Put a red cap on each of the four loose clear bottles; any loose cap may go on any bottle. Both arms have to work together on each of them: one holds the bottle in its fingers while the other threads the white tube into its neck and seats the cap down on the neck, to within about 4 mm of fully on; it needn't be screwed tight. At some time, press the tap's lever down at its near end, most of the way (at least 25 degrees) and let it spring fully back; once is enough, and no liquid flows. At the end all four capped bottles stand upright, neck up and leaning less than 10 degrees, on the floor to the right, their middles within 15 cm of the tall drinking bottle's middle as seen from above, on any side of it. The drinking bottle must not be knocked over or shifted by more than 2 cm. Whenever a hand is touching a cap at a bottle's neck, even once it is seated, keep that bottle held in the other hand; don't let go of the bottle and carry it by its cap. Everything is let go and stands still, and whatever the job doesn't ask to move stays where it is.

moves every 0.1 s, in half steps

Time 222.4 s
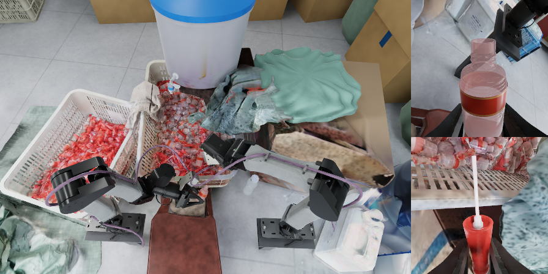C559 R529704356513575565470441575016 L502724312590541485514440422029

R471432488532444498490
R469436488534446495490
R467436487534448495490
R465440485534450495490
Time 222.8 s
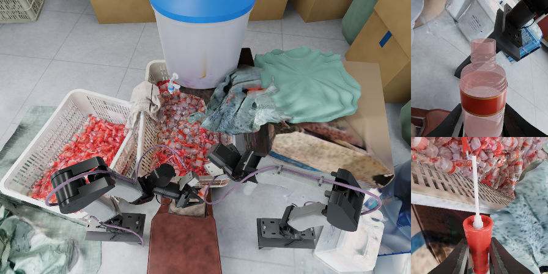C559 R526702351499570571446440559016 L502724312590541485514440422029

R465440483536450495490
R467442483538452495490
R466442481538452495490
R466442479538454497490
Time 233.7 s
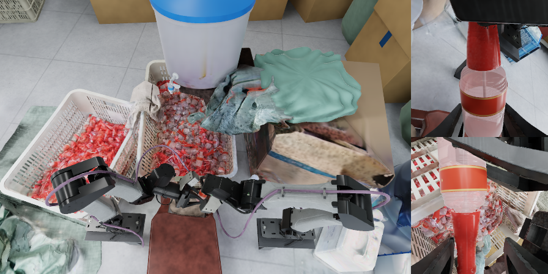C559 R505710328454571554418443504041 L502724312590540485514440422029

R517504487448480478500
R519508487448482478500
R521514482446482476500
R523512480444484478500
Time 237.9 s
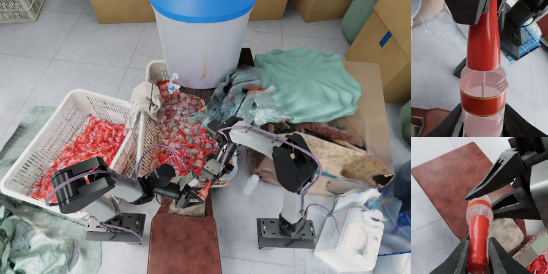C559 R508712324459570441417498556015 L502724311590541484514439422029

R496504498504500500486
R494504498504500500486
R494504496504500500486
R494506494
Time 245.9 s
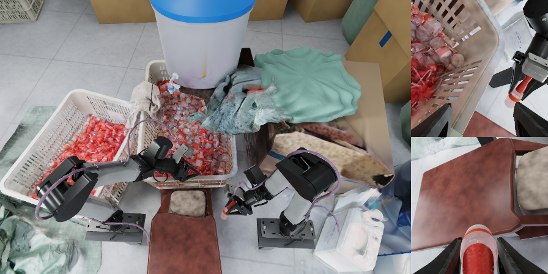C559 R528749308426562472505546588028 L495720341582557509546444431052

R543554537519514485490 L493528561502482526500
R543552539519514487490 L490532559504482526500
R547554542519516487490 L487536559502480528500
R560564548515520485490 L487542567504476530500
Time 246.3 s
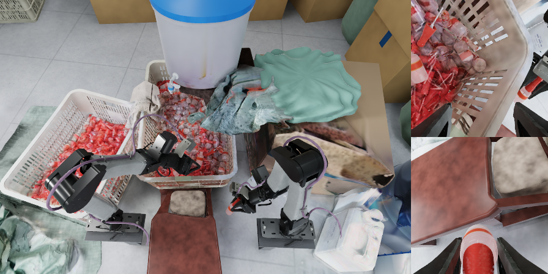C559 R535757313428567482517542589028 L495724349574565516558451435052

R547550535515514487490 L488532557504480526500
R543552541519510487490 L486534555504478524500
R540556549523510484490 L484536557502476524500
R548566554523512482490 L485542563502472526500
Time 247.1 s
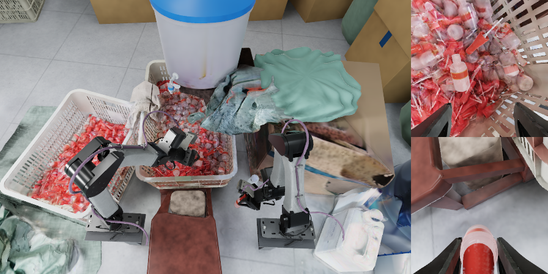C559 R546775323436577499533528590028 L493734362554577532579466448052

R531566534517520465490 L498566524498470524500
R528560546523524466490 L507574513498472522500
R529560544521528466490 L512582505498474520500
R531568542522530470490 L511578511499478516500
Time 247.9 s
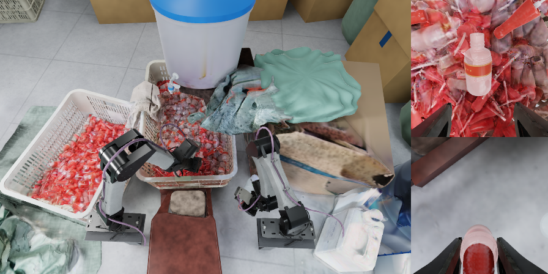C559 R551799327458589517552508585028 L495754363539585536589476461052

R513560539517518493490 L505502518504494500500
R512552525513514493490 L505504514
R511532517510510493490 L503506512
R509526513508510493490 L501506510
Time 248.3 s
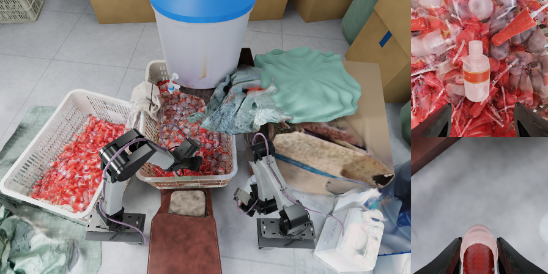C559 R552808329460589522555504583028 L496753365539584538589475462052

R509522511506508496490 L499508508
R509524507506508496490 L494510502
R512522503504508494490 L496508498
R512518503504508494490 L496506498
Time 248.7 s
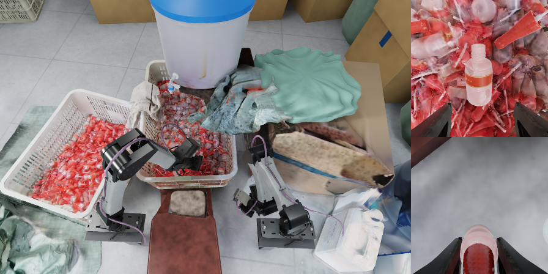C559 R552812330460589523556503583028 L496754366538584538590476463052

R510516505504506496490
R510514505504506496490
R510516503504506496490
R510510503502506496490
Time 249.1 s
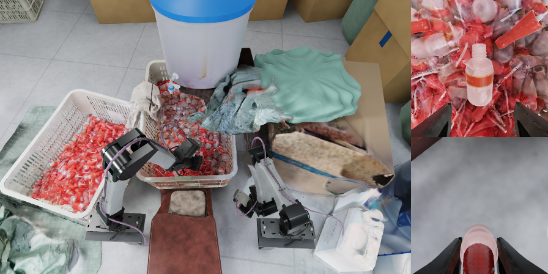C559 R552815330460589523556503583028 L496754366538584538590476463052

R510504503502506496490
R508498503502506496490
R508498501502506496490
R508498503502506496490
R510498503502506496490
R510498503502506496490
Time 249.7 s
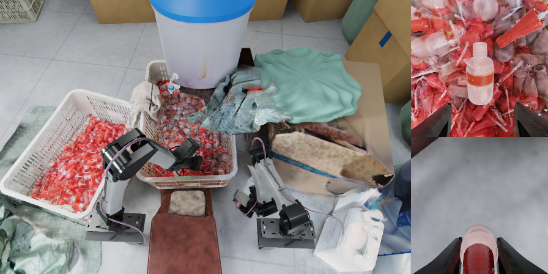C559 R552816330461589524556502583028 L496755365538584538590477463052

R508498501502506496490
R506498500
R504498496
R504500496
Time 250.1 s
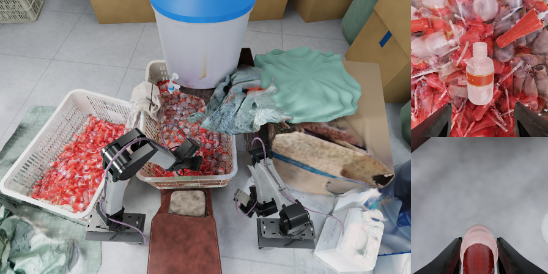C559 R553815331463589526559501581028 L496755365538584538590477463052

R502500496
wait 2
L502504502502502498500
L504510502504502496500
L504510502
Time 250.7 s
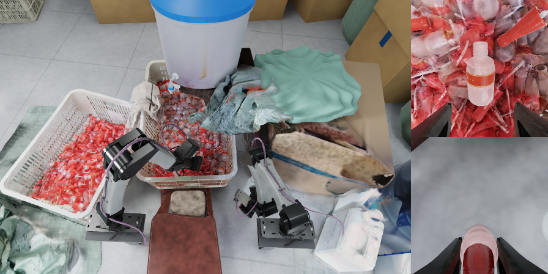C559 R554815330463589526559501581028 L496756366538584538590477463052

L506510502504502494500
L506512502504502494500
L504510500504502494500
L502514496504504494500
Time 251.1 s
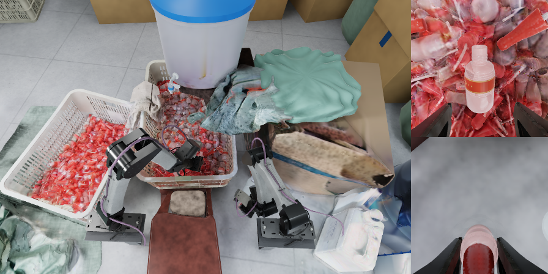C559 R554815330463589526559501581028 L497757366539583540590476463052

L502514494504504494500
L500514494502504494500
L500516494502504494500
L502516496502504494500
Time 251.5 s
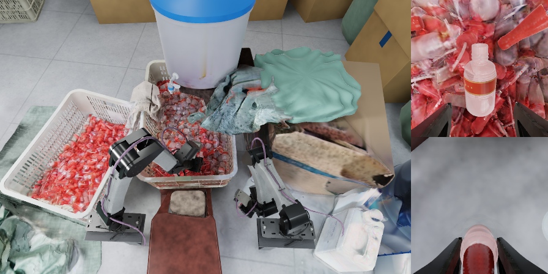C559 R554815330463589526559501581028 L497759366541582540589474462052

L500514496502504496500
L500514498502504496500
L502514500502504496500
L500512500
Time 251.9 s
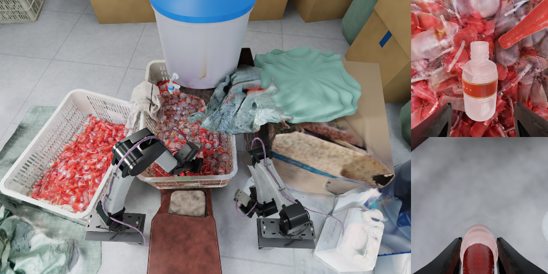C559 R554815330463589526559501581028 L497762366542581540589473462052

L502512502
L504510506
L507506508
R498506500 L509506509
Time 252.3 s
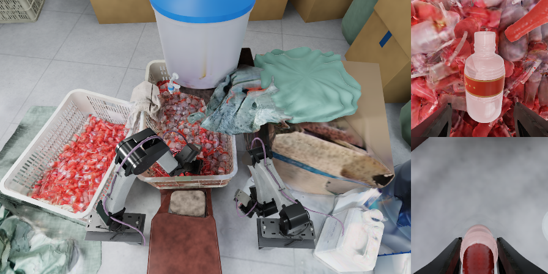C559 R554815330463589526559501581028 L497765366541582539589474462052

R498510498 L511504513504502496500
R498512500 L511504511504502496500
R494514506 L509506509
R493514513 L509508509
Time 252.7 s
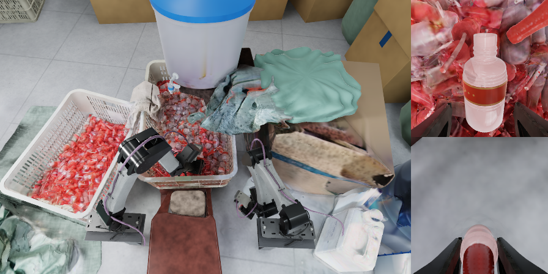C559 R554817329463590525559502581028 L498766367541582539589474462052

R495514512 L509506509502502498500
R495516510 L509502507
R495518510 L506496506
R495520510 L504496504
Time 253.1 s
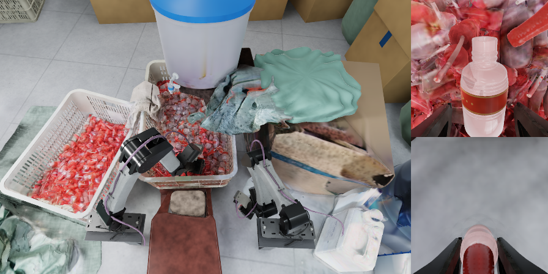C559 R554819329463589525558501581028 L499767368541582539589474462052

R497522508 L502498502
R496522506 L502498502
R496522506 L502498502
R496522506 L502498502
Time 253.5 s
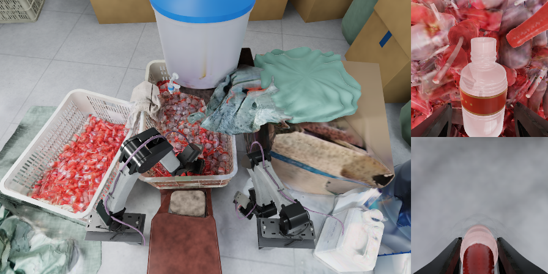C559 R554821329463589526558501581028 L499767368542582540588473461052

R496522506
R500500500 L500500500
R500500500 L500500500
hold
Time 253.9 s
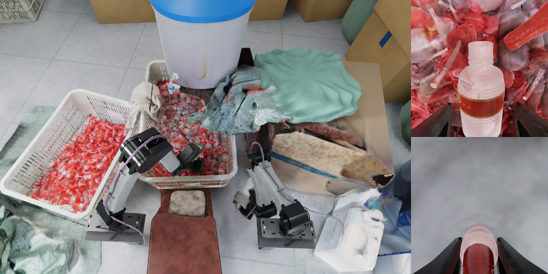C559 R553821329462589526558501581028 L499767368543581540588473461052

hold
hold
hold
R502502500498500500520 L498504500500500500460
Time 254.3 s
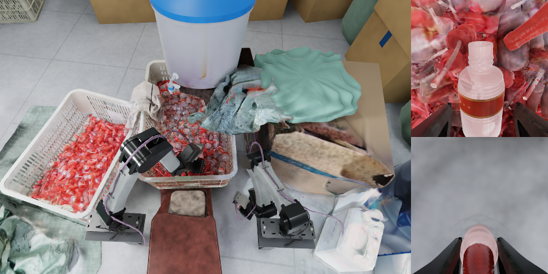C559 R553821329462589526558501582029 L499767368543581540588473461044

R502502500498500500520 L496504500500500500460
R502500502500500500519 L496504500500500500466
R498498506 L498504500498500500472
R499490508 L498504500498500500472
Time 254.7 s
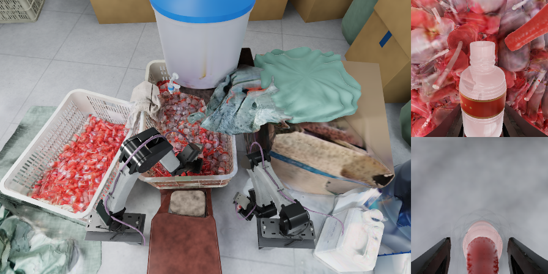C559 R554822328463589524558502582048 L499767368543581540588473461029

R497482508 L498504500500500500472
R497460508 L496498498
R495442516 L496492498
R492412525502500504500 L491468493
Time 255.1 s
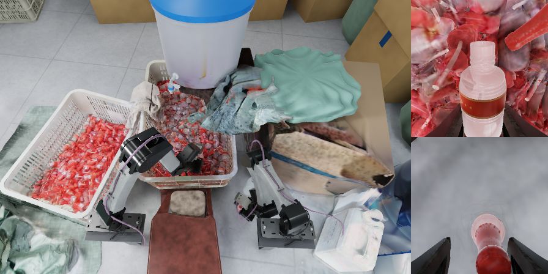C559 R554816326463590522558504581048 L499767368543581540588473461029

R488392531501498508500 L487444489
R492374523491496513500 L475402492500500496490
R495368510483494517500 L470368498499502492490
R497372486478492522500 L477350508502512480490
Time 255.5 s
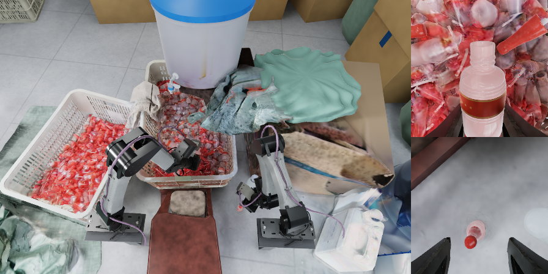C559 R554795333459589522559508580048 L496754369545579541587470461029

R497378464474490524500 L483354507504522474490
R498386446472490524500 L504384468502536474490
R497390440472490524500 L525404428500546476490
R494408448477490520500 L539424403500550478490
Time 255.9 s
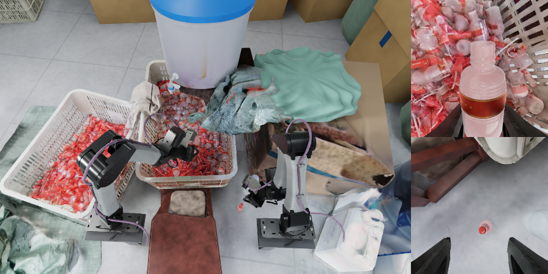C559 R555775331450585516557518580048 L495736368560571537577460450029

R493424456481490515500 L544430396500548480490
R493438460483492511500 L542436400503544482490
R496440476487494507500 L535438401503542484490
R499440492492496503500 L529440402505540484490
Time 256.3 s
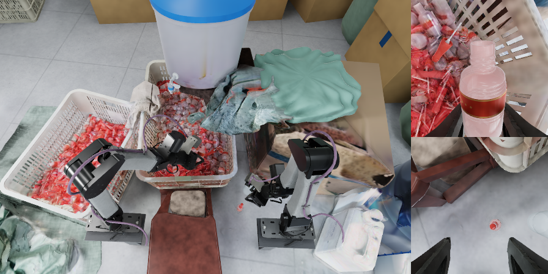C559 R554764329447584513555522581048 L501728354572565523562455435029

R498440502496496498500 L524442400503540484490
R498460502496496498500 L516456425503528488490
R499458512497496492496 L508456423503530490490
R500450522499496486500 L500456418503530490490
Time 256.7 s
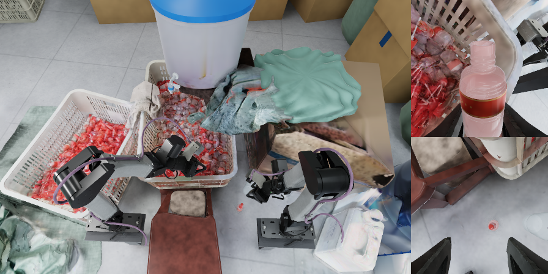C559 R554757331448584513554521582046 L503723344578561514549453427029

R499432542507496481500 L494450402505536490490
R501448536507500485500 L496456422503530492490
R502450524501502484500 L498464420501530490490
R499446514498502480500 L495470414499532490490
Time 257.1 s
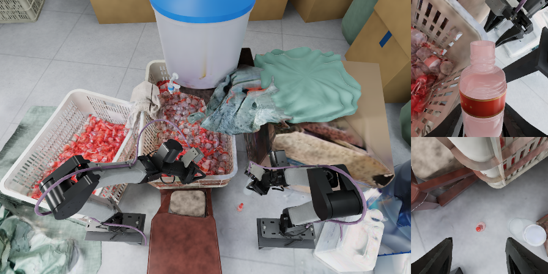C559 R554748336454587516553513584045 L503718334582557504537453420029

R490424531504502478500 L494470394497536490490
R492436533507504483500 L496468416497530490490
R490438523503506482493 L500468418495530488490
R487440511498506478493 L501476412493530488490
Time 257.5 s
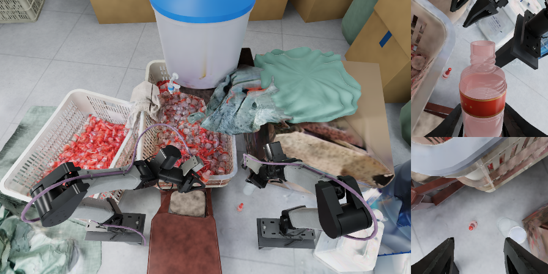C559 R551738340461590519553505585040 L503715322584554492524451416029

R475420516500504476500 L502476394491536487490
R484432521505506482500 L502476418493528488490
R477440516500508480500 L501470434493522487490
R466448507496506474500 L501470440493520487490
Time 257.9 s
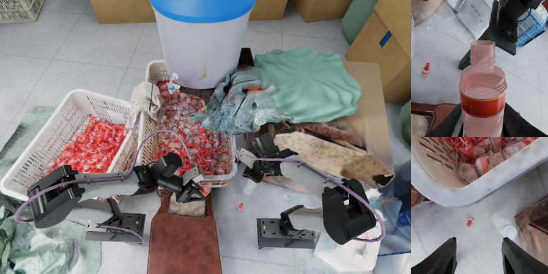C559 R546729342470593519552500586038 L503714311583552480512447416029

R446438508496504470500 L501470430493522487490
R463452515498508478500 L502472446493518488490
R463468519500510478493 L501474466495512490490
R458482521500512476493 L501476482497506490490
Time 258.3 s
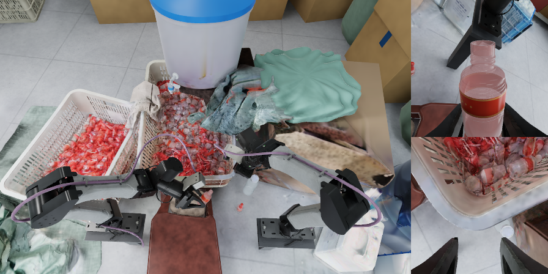C559 R537722343480597517550495586033 L503713305583549473505445416029

R434482531504508474500 L501478484497504492490
R446480530507508483500 L501478486497504492490
R451484540511510487500 L499480486497504492490
R451494544513510489500 L499482488499504492490
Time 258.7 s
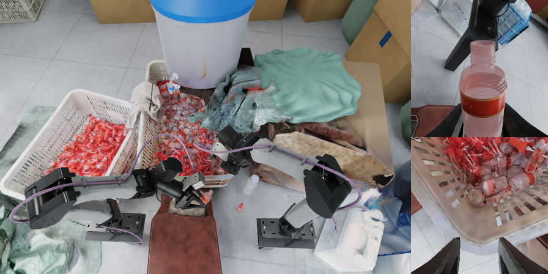C559 R527722346489598517550490586032 L503711304583547472503445417029

R434498555515508489500 L499488490
R443496544513506493500 L500494494
R444496552518508497495
R442498559520508498495
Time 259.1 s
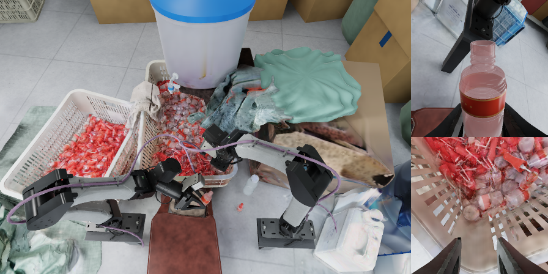C559 R519724351495598521551485585028 L503710303584546470501445417029

R427504570522508498500
R440502557518506501500
R440502561520506502500
R437504565524506504500
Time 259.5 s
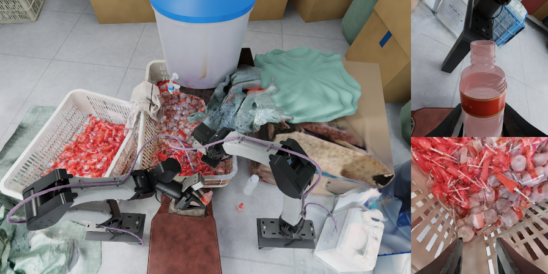C559 R511727358497597526552479583027 L503710303584546470501444417029

R425512574526508504500
R438508561522506504500
R441508563523506506500
R439508571525508508500
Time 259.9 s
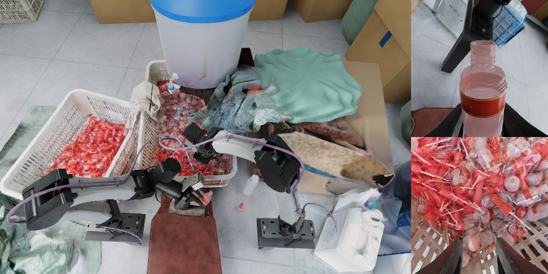C559 R503732364498595532553474580027 L503710303584546470501445417029

R426514582527508510500
R441510565523506508500
R443514565525508508500
R441514569527508510500
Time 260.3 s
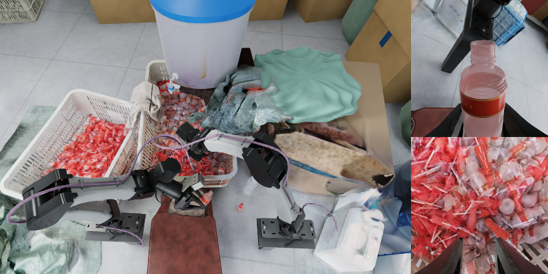C559 R496737372498592539555469577027 L503710303584546470501445417029

R430522582529510512500
R445514566525508510500
R447516566525508510500
R447516572527508510500
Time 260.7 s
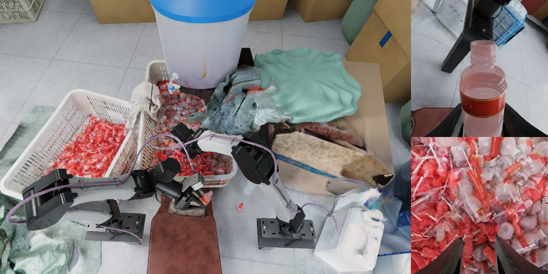C559 R490743379497589545558465573027 L503710303584546470501445417029

R436524583531510512500
R451518568525510510500
R459524565525510510500
R461520567525510512500
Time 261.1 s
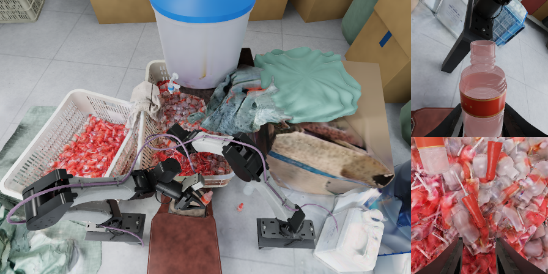C559 R484750387496585552561461569027 L503710303584546470501445417029

R455522572527510514500
R463522569525510512500
R472510554521510510500
R478500550519508509500
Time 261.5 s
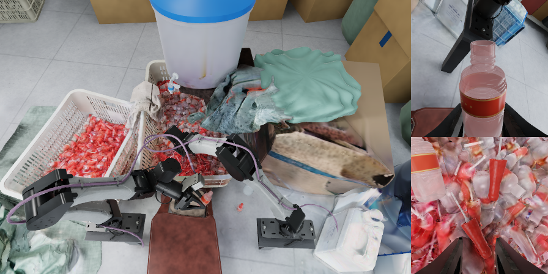C559 R480757392495582557563458566027 L503710303584546470501445417029

R480496548517508509500
R480496548517508509500
R485502545515508507500
R491504541512506505500
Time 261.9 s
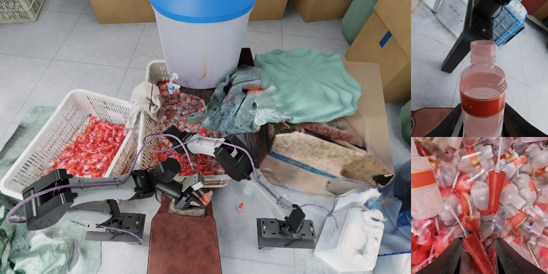C559 R478759395494581559564457564027 L503710303584546470501445417029

R493504541512506505500
R493500541512506505500
R491498541514506505500
R491494537512506505500
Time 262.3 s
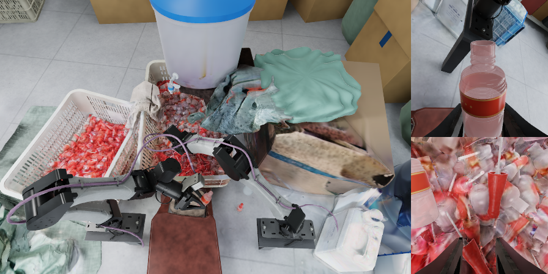C559 R478761397495580560565457563027 L503710303584546470501445417029

R492492533512504505500
R494490529512504505500
R494488529510504505500
R496490526510504503500
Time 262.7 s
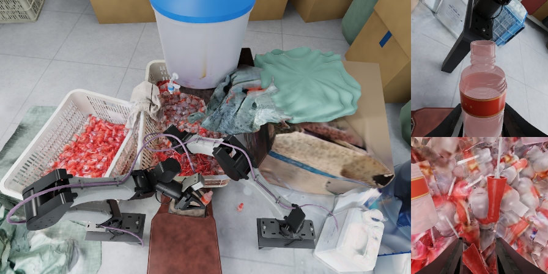C559 R477761397494579561565457563027 L503710303584546471501445417029

R498490524510504503500
R498490522508504503500
R497492516506502502500
R497494510
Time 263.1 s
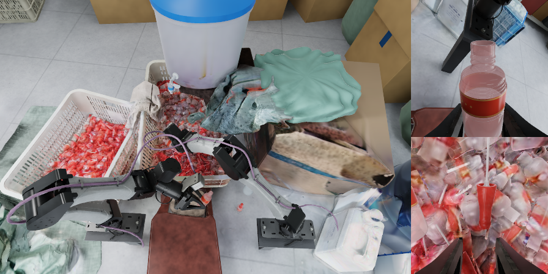C559 R477760400494577563567456560027 L503710303584546471501445417029

R496498502
hold
hold
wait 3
R500504504
